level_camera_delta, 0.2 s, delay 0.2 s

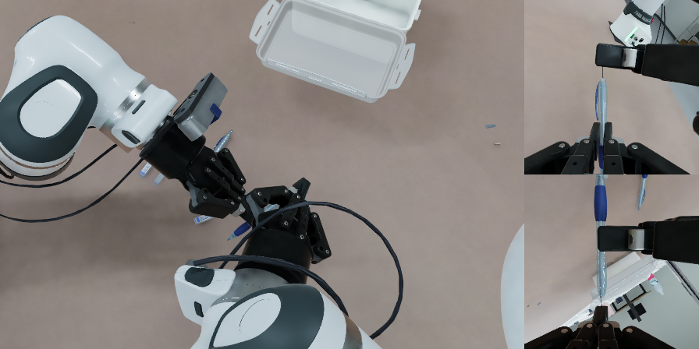R 56 620 275, 27 42 86, -73 -49 47, 1. L -6 676 263, 73 51 -47, -19 -50 -84, 8. Camera 799, 1 90 43, 100 -1 0

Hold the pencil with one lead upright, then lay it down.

R496503499500500501499 L500500500500500500497
